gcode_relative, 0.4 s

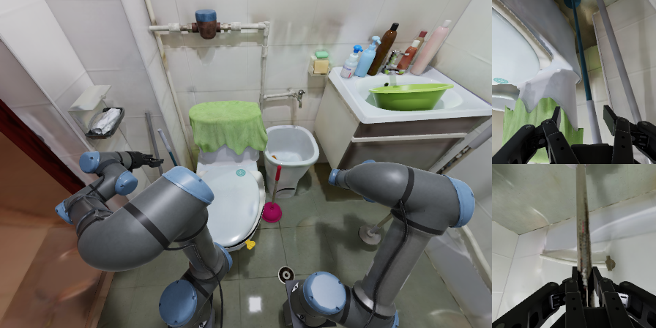R 361 -792 464, -35 -70 -62, 90 -43 -2, 23. L 581 411 654, 65 -37 -67, 49 87 0, 62. Camera -118 26 1369, 67 -4 -74, -6 -100 0

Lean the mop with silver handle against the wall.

T1 G91 G1 X-1.0 Y-4.4 Z-7.2 A1.4 B0.3 C0.2 S0.2
T2 G91 G1 X0.0 Y0.0 Z0.0 A0.0 B0.0 C0.0 S62.6
